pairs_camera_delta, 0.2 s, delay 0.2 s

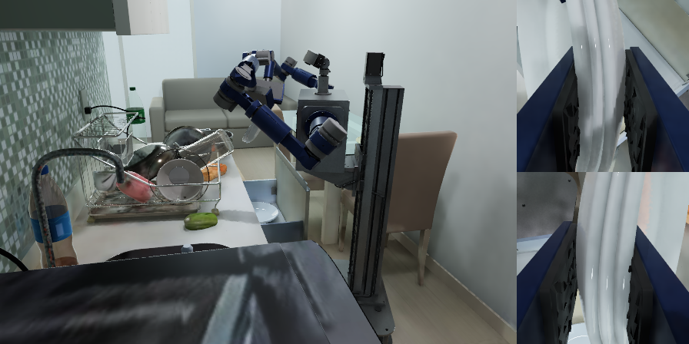R 18 -236 1693, -13 97 -19, -99 -14 -6, 16. L 2 -221 1631, 15 63 76, 87 28 -41, 14. Camera 573, 0 -94 -34

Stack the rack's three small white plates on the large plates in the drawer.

R: position x=+1 y=+2 z=+2 rotation rx=+0.2 ry=+0.4 rz=-0.3 grip=-16 | L: position x=+0 y=-2 z=+0 rotation rx=+0.2 ry=+0.0 rz=+0.0 grip=+24
